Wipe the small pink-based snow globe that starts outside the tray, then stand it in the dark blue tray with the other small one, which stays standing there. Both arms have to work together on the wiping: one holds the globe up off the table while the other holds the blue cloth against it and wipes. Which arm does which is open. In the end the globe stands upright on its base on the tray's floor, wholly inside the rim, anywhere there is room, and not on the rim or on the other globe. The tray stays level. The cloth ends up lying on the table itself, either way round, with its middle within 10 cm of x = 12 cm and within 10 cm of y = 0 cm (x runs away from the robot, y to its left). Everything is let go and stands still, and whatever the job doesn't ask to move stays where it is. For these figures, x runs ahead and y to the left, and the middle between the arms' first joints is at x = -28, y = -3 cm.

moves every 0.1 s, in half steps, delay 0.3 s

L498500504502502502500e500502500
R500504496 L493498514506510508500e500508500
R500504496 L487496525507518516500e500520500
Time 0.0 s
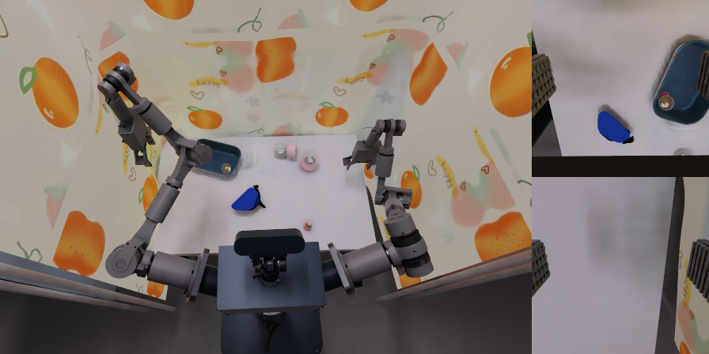C562 R601802422501600502600499502082e614773375 L395730396500600499495501600083e435707388

R500504498 L482494537511528525500e500530500
L480492547510536533500e500540498
L483490557510544539500e500548496
L495486566508552542500e500552494
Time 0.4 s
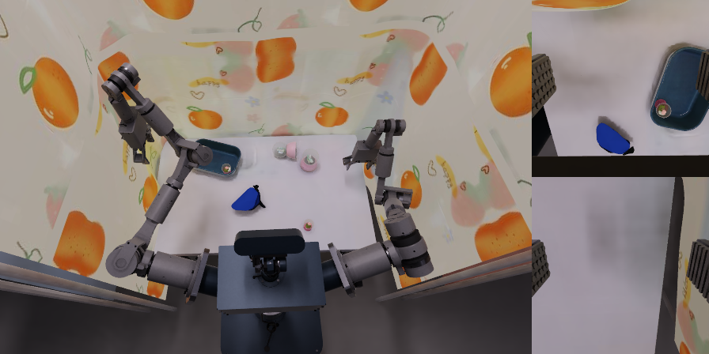C562 R601802422501600502600499502082e614773375 L392730400492600504504496600082e434710388

L508486571504556546500e500556492
L526490571500562548500e501560488
L544498572494566548500e501560486
L563508569488566547500e501560484
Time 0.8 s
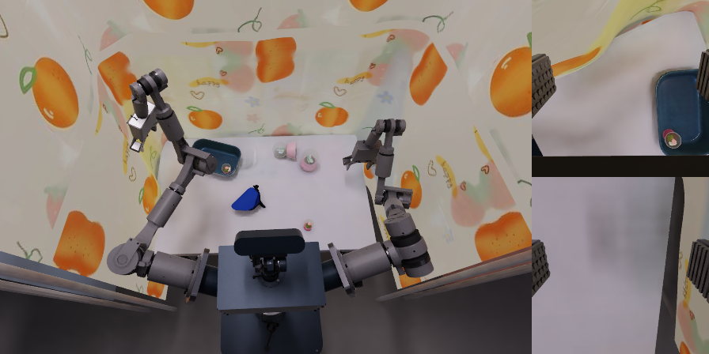C562 R601802422501600502600499502082e614773375 L389728413467593518540496592082e434720387

L579522560484566547500e503558480
L590536551482564543500e503556478
L592548539478560539500e503552478
L589554526476554537500e505544478
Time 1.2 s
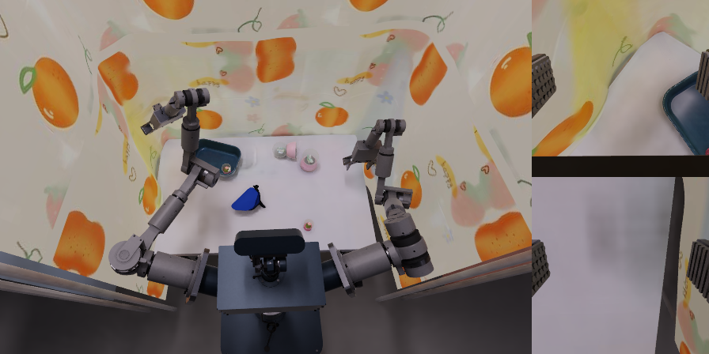C562 R601802422501600502600499502082e614773375 L400729429450579534576522562082e434732384

L581554516478546531500e505538480
L568550505481536523500e505530484
L550540501485526517500e503522488
L532524500492516510500e502512492
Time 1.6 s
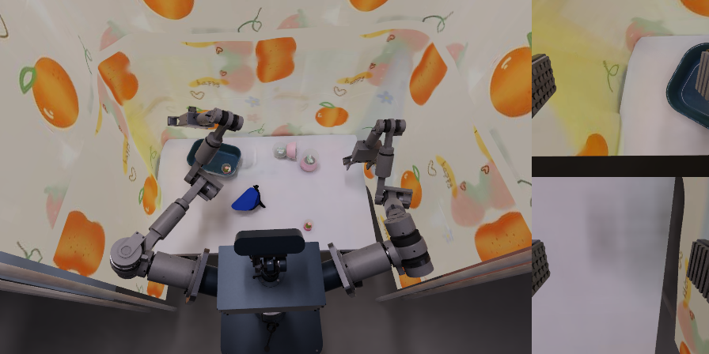C562 R601802422501600502600499502082e614773375 L418739437446571545583551520082e434743380

L514508499498506504500e502504496
L504498498
L502498498
L504498498
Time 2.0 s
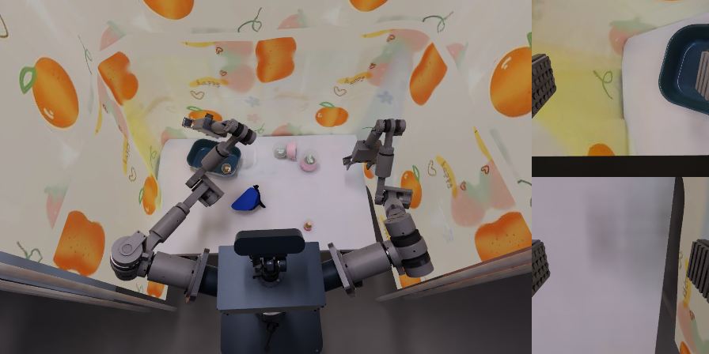C562 R601802422501600502600499502082e614773375 L427746438446569547579561502082e435747377

L504498498
L504496498
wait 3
L510500506502504500500e498502500
L535502524508514498500e494508498
L570508540518528495500e490520494
L614518546522542491500e487530487
L659532534523552487500e485536483
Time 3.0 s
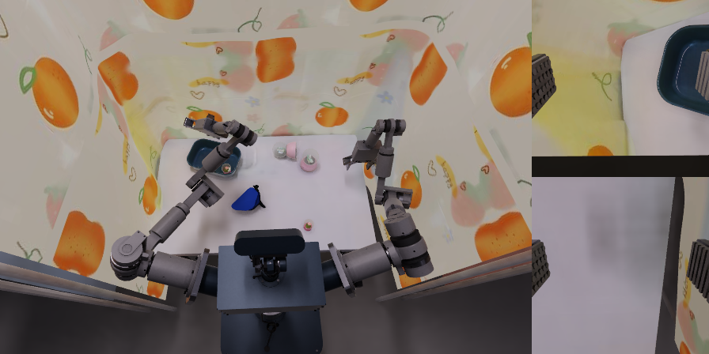C562 R601802422501600502600499502082e614773375 L430747439447569550579561500082e435748377

L700550504519562483500e481540481
L730576457509570478500e479544477
L745604398497574476500e479546473
L738626338483576475500e479546471
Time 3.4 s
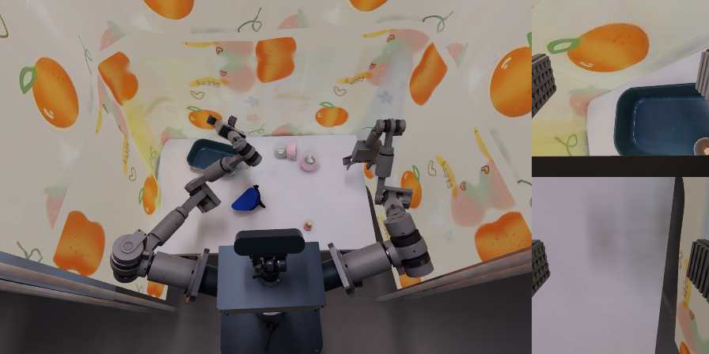C562 R601802422501600502600499502082e614773375 L459751447475562575582555482082e432754374

L709640286471572477500e479544471
L667642252461564480500e481542471
L617630242457556486500e485536471
L572604263458544490500e487530475
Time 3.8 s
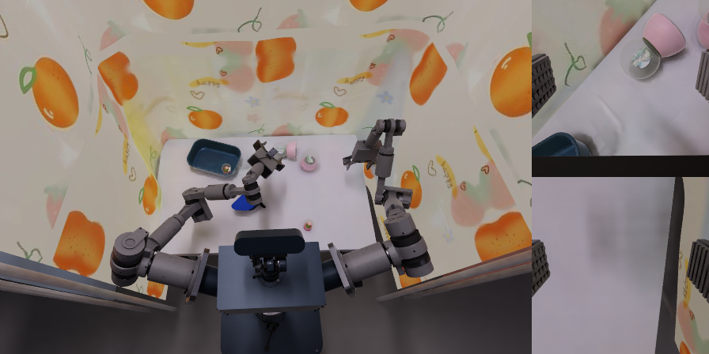C562 R601802422501600502600499502082e614773375 L511774421530565570568536437082e428763369

L537574312466532494500e491522482
L514542389480518497500e495514488
L502514460494506500500e498506496
L500502494
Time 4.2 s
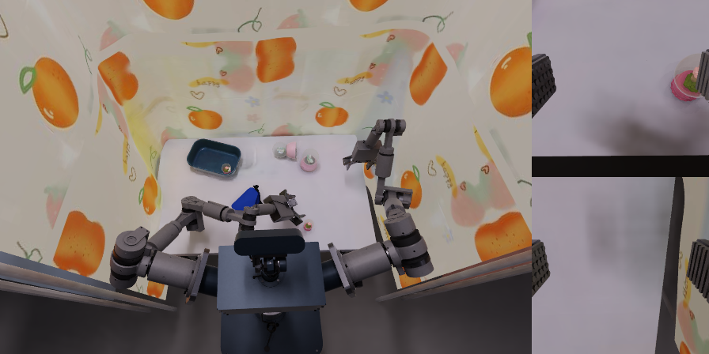C562 R601802422501600502600499502082e614773375 L535798370558576530541506409082e425770364

hold
hold
hold
R490500500e494500502
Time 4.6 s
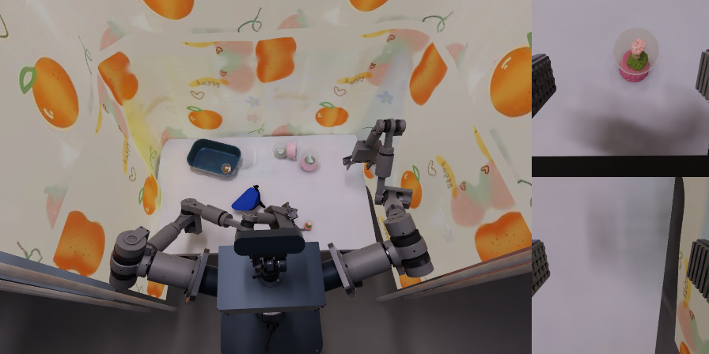C562 R601802422501600502600499502082e613773375 L535802360560577523536500407082e424772362

R462504498498500500500e480498505
R426508494496500498500e463496510
R394506489494500496500e447492513
R375504482496498494500e435488517
R363502475499498490500e427484516
R361500467501498488500e423480514
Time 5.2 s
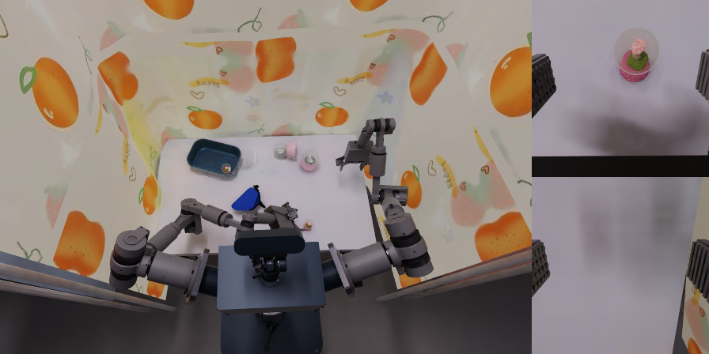C562 R591804421503600500600497501082e608773376 L535802360560577523536500407082e424772362

R370496461505496486500e423478512
R382496460509496486500e427476508
R400494461511498487500e434476507
R422494464511498487500e444478505
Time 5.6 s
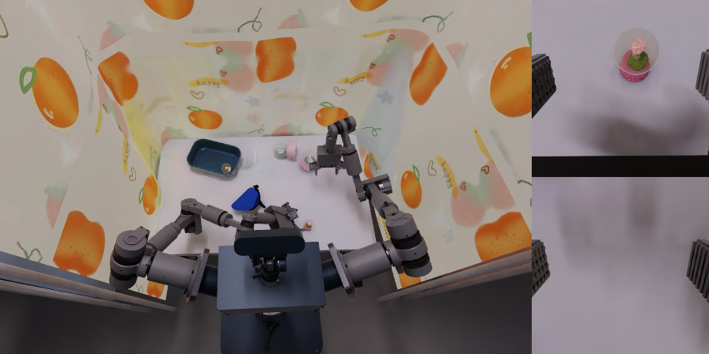C562 R563804415511599499599489500082e594769379 L535802360560577523536500407082e424772362

R441496473508498490500e458482502
R467496484506498494500e476490501
R488498493e492496500
hold
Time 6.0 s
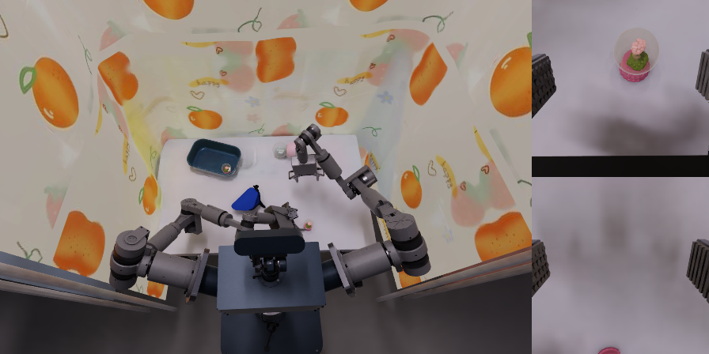C562 R543804408520598506598480500082e582765380 L535802360560577523536500407082e424772362

hold
hold
hold
R494500500e498498502
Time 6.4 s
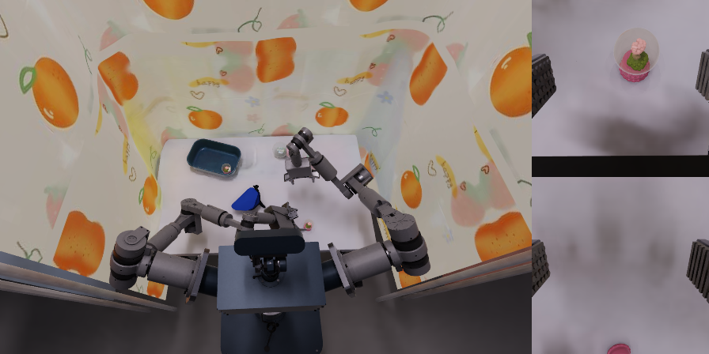C562 R540803406521597508598479500082e578764380 L535802360560577523536500407082e424772362

R480500501500502504500e492494504
R464498500502506506500e486486505
R446498497502508506500e478478509
R430498493502508506500e469472510
R420496488502512508500e463466510
R413496484501516510500e461462510
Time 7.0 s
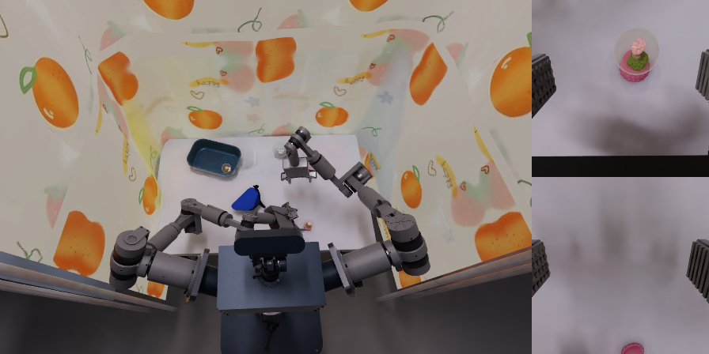C562 R535803406519598508598481496082e577762381 L535802360560577523536500407082e424772362

R407498479501518510500e457458510
R405498473500522510500e454452508
R407498469498526508500e454450506
R412498468498528508500e452448504
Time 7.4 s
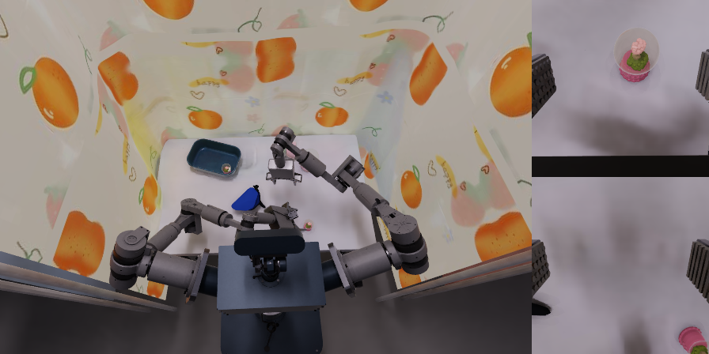C562 R517803403513599508598489485082e569754383 L535802360560577523536500407082e424772362

R416498466500530508500e454448500
R422498466500532506500e456448498
R429498470498534506500e456448496
R437498475498536504500e460450494
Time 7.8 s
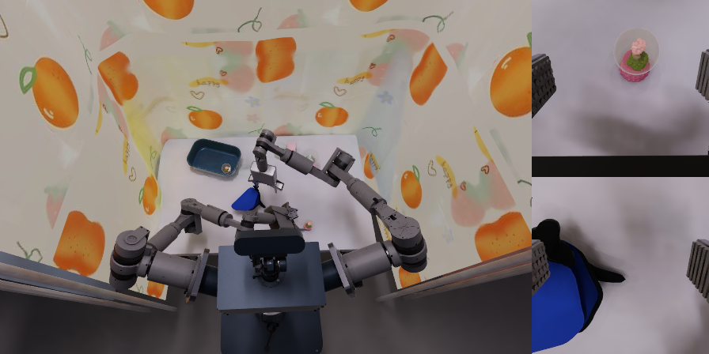C562 R497803397506600504593495465082e560744384 L535802360560577523536500407082e424772362

R445498479500536504500e462454492
R451498484500532504500e468460490
R460498490500528502500e472466491
R468498492500524502500e478472491
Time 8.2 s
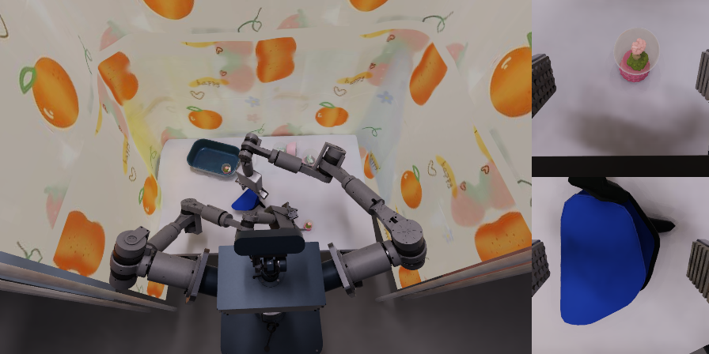C562 R482803390502600501580499441082e551734383 L535802360560577523536500407082e424772362

R476498495500516502500e486480495
R488498499502510502500e492488498
R496500500e498496500
hold
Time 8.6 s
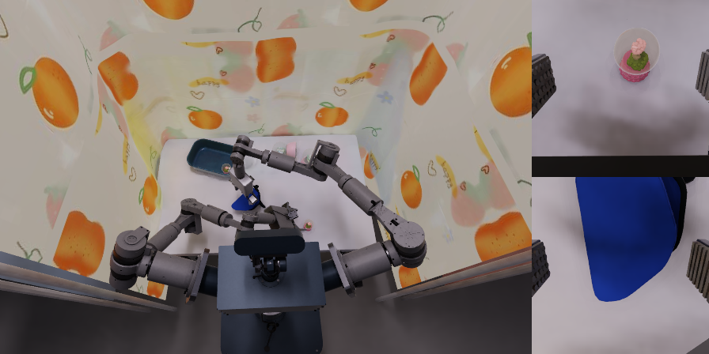C562 R474803388500600500567500426082e546727381 L535802360560577523536500407082e424772362

hold
hold
hold
R500510498498498500492 L506510500
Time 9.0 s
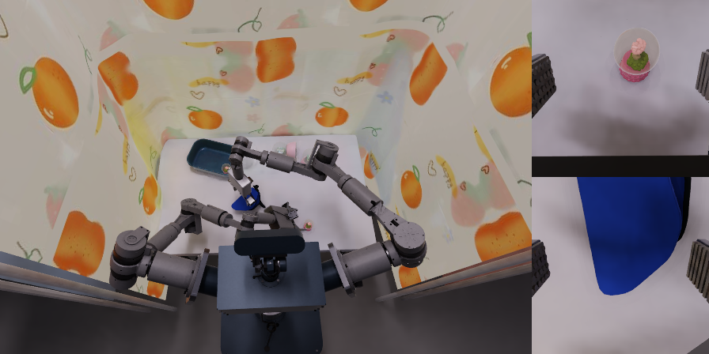C562 R473803387499600501565501424082e545727381 L535802360560577523536500407082e424772362

R502520498498498500492 L512518501
R506524498500498498494 L514522497e503484514
R508526498 L516522493e505478520
R506516498 L508512500
R506514498e508496506 L508514498500500500484
R506520498500498500500e508498506 L514520499498500500484e505484512
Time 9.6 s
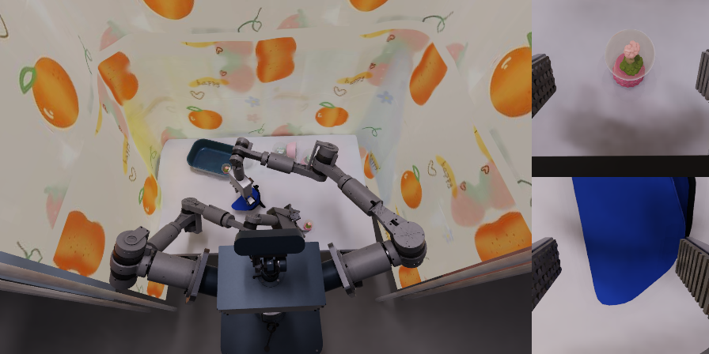C562 R473807388500600500565500424071e546728381 L538805359560576523536499407082e425771363

R506524500 L516522501500500500487e509476518
R502524500 L516518507
R500526500 L516518507500500500505
R500526500 L514520507
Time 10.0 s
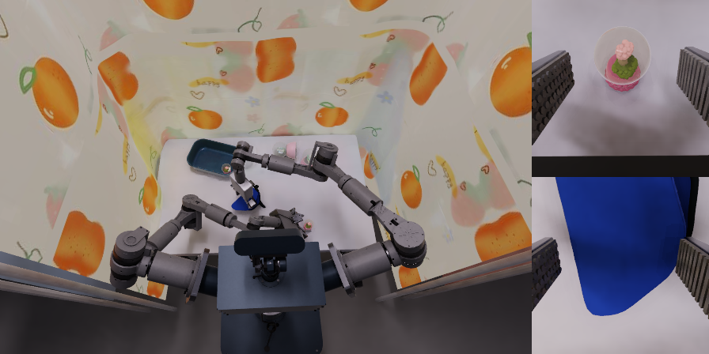C562 R474811386500600500566500425072e547729381 L541809359560577522536499407063e426769365

R500520498 L512518505e509476516
R502516498 L510514504e511468523
R500514500 L506508508
R500510500e500492502 L506508504
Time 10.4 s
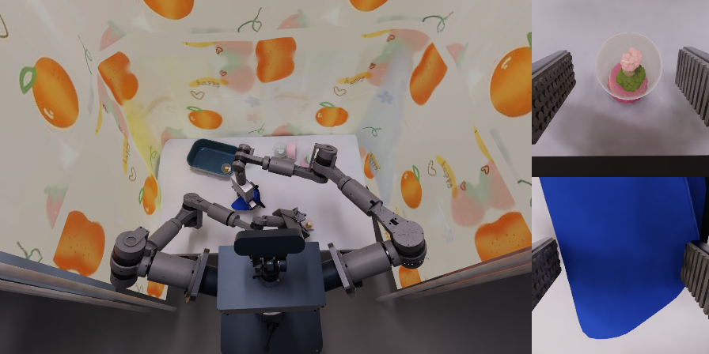C562 R474816387500600501566500425072e547731381 L544813361560576522536499407063e427767366

R500506500498500500460e502490504 L504504500500500500460
R502500504500500500460 L500502500500500500460e506488508
R502500500500500500460 L500500500500500500460e504488508
R500500500500500500460 L500500502502500502460
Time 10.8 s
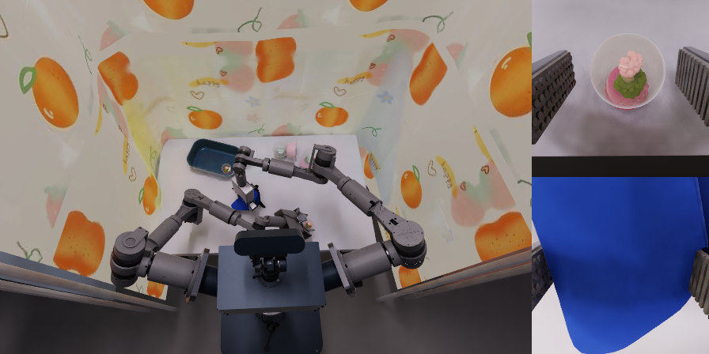C562 R475819386500600500566500425067e547732381 L546814362560576523536499407059e428764368

R500500502500500500460 L500500500500500500460
R500500500500500500460 L500500500500500500460
R502482498 L500482500
R504464496 L500464500
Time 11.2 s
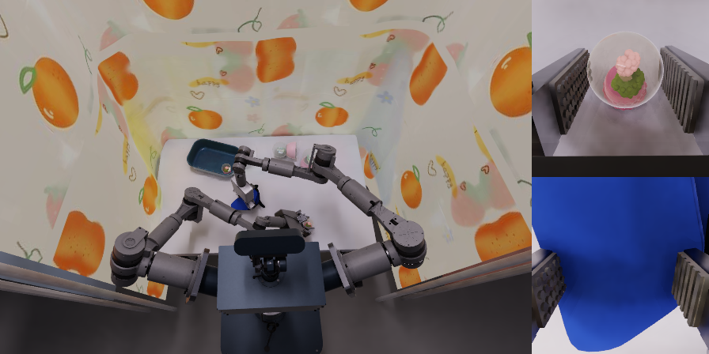C562 R474818387500600500567500425053e547731381 L546815361560577523536499407044e428762369

R504444496 L502442502
R504430494 L502428500e518438535
R504430496 L504426500e518430537
R504434498 L502430504
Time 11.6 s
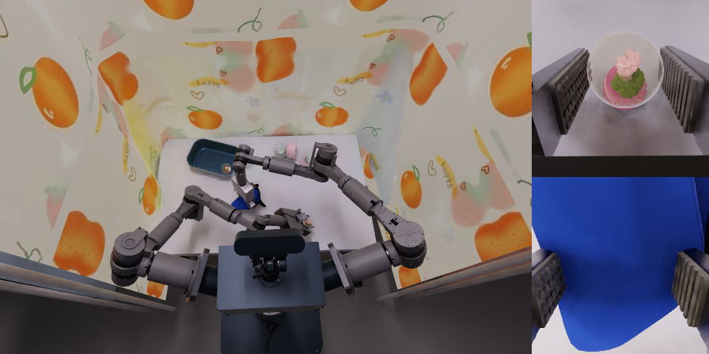C562 R475814386500600500567500425053e548729382 L545810362559577523537500407044e429759371

R502448498e505460510 L502446502
R502462498e504464508 L502460500
R504482502 L500482500e505466514
R500494502 L502494500e501474510
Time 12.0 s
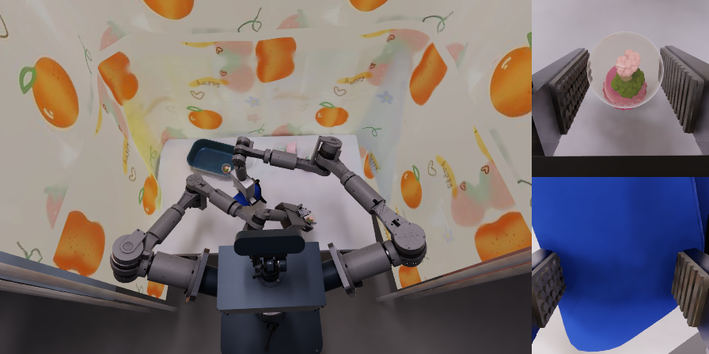C562 R476800384500600499567500425053e549722384 L545796361560577523536499407044e433748376

L500500504
hold
hold
R509498514e510498506
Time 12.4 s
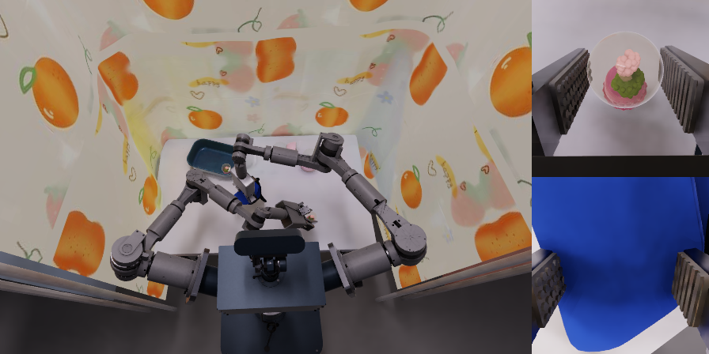C562 R476796384500600500567500425053e549718385 L546792361560577523536500407044e434743378

R532494550500496500490e531490520
R562488591500494498490e556480535
R590480623500494498490e578470544
R607474636502492500490e596464547
R617470634502494500490e600464541
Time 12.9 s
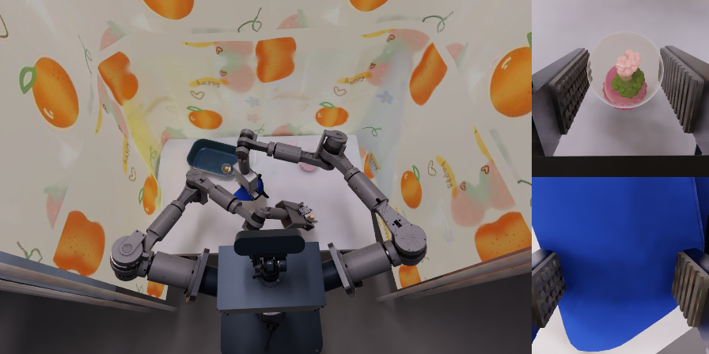C562 R481795391500600499569500427053e554717388 L546792361560577523536500407044e434743378

R612468616500496500490e593466531
R594472589500496502490e577472522
R559482553e551482513
R523492521e520492505
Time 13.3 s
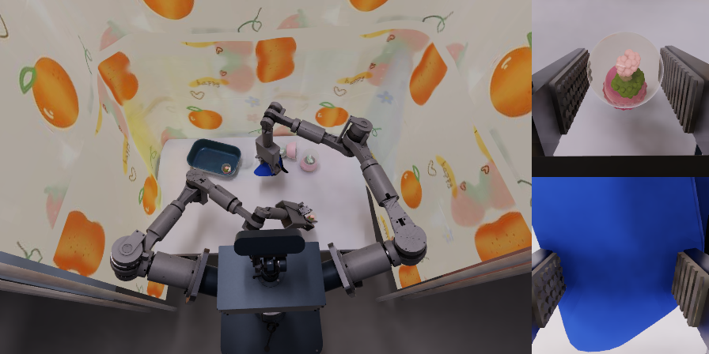C562 R503790418501600500573500432053e571710396 L546792361560577523536500407044e434743378

R504498504
hold
hold
hold
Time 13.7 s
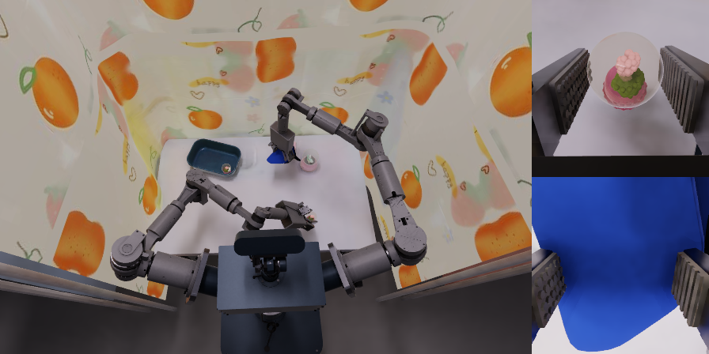C562 R514786428500600500574500433053e581706399 L546792361560577523536500407044e434744378

L495492516500498498490e492506500
L481470555502488496490e474522499
L457448606502476494490e454540496
L425440644500468492490e434556493
L383452668500460496490e423564486
L351474667498458500490e421566478
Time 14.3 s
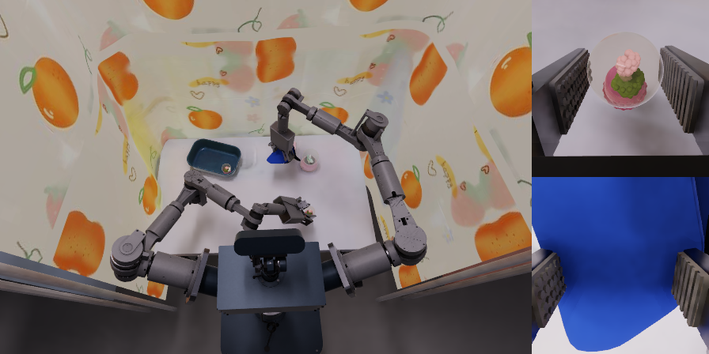C562 R514786428500600500574500433053e581706399 L543788369560575527541500409044e430747378

L341494642494460502490e427560474
L354506607494466504490e441546475
L407508561496478504490e465528484
L463506522498492502490e486510493
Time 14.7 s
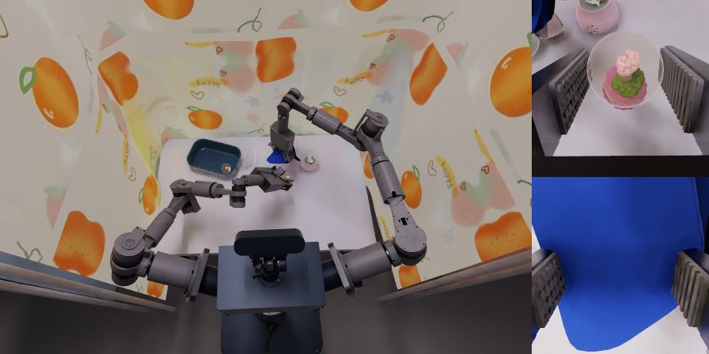C562 R514786428500600500574500433053e581706399 L516780404550575544565500424044e416759375

L494500502
hold
hold
hold
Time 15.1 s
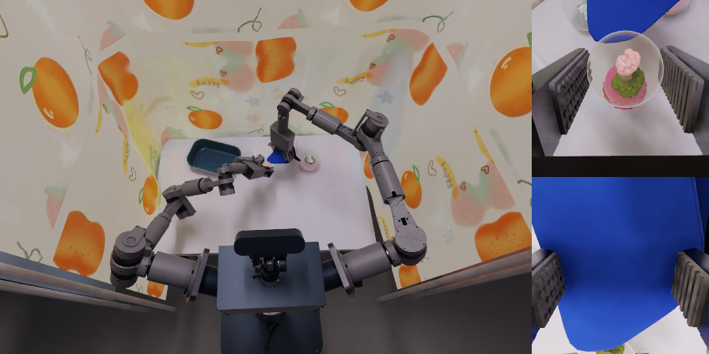C562 R514786428500600500574500433053e581706399 L500781415542577548575500434044e409764372

R491492490
R483482479502500500490
R481480479
R483482483
R487488485
R489490487
